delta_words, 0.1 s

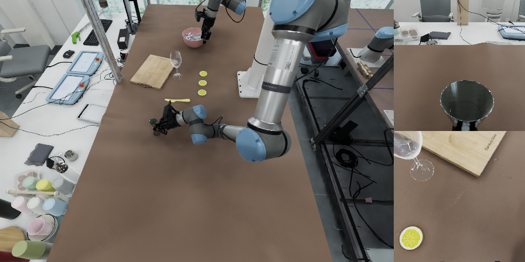R 47 824 1347, -25 97 -5, -20 0 98, 60. L -239 961 676, -85 53 5, 6 0 100, 18. Camera 1015, 0 83 56, 100 0 0

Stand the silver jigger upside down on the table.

R right 0 open 1 L up 17 cw 1 tipright 3 close 18
